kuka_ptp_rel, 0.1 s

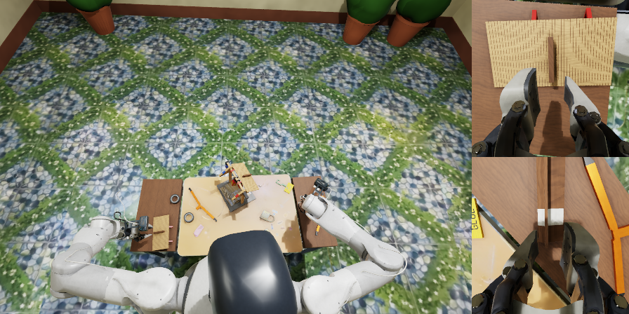R joints -8 -20 -22 -104 45 57 -1, 448 -400 71, 43 -25 -87, -56 -83 -5, 23. L joints 25 -9 32 -74 83 -34 52, 251 442 62, 10 -68 -72, -99 -14 -1, 25. Camera 40 28 1324, 46 -1 -89, 3 -100 2

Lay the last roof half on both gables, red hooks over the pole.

R: GRIP(23.7)
L: PTP_REL {A1 2.52, A2 0.32, A3 -3.22, A4 -0.32, A5 0.72, A6 -0.57, A7 -0.25}
L: GRIP(26.2)
